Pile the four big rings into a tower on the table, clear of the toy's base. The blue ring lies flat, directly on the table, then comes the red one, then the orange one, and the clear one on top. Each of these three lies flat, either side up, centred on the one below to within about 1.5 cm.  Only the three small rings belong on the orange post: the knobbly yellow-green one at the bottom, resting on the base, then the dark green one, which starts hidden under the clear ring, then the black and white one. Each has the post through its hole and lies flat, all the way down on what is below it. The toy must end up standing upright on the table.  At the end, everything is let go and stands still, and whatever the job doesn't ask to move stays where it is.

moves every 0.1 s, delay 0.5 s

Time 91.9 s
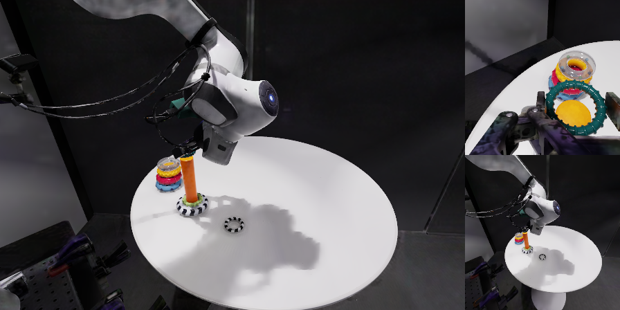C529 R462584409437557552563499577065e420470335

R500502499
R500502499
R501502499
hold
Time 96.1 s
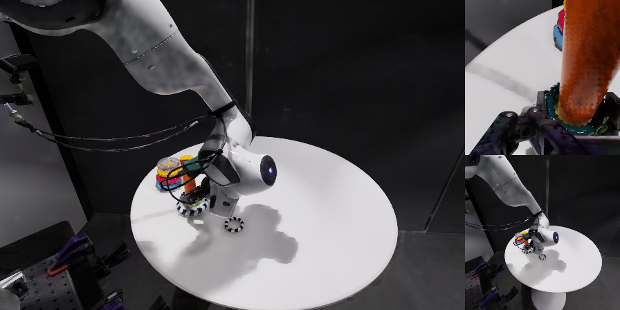C529 R463625408435557551563502578065e437492347

hold
hold
R498499499
R498499499
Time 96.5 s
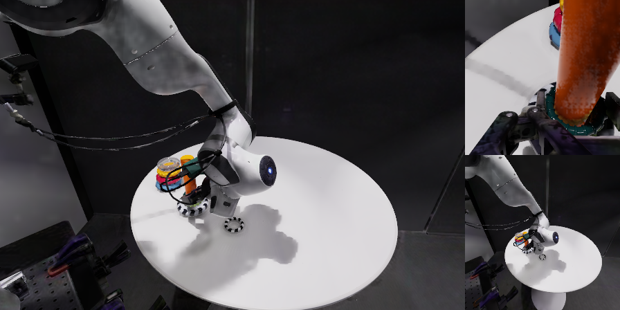C529 R464625409437557552564500577073e437492347

R498499499
R498499499
R499499499
R499499499
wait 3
R500498500
R506492495
R512487490
R524480480
R534474472
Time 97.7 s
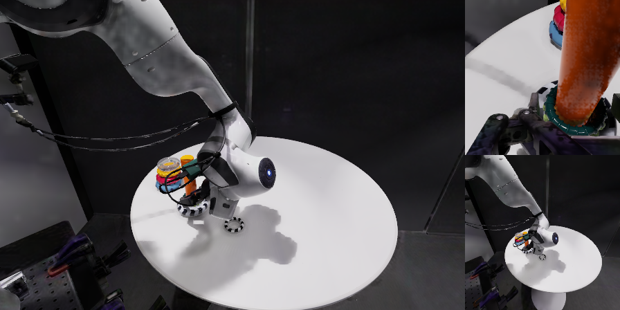C529 R464626409437557552564500577077e438492347

R547481460
R557491454499497501500
R563507452499497501500
R564523452498496502500
R558535457498495502500
R552542462498494503500
